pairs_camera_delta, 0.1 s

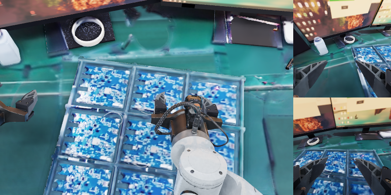R 81 5 743, -2 -57 82, 99 8 8, 79. L -301 -17 726, 17 -46 87, 97 21 -8, 79. Camera 792, 0 -42 -91

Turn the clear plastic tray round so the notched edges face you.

R: position x=-2 y=+42 z=+10 rotation rx=-5.5 ry=+2.3 rz=+1.1
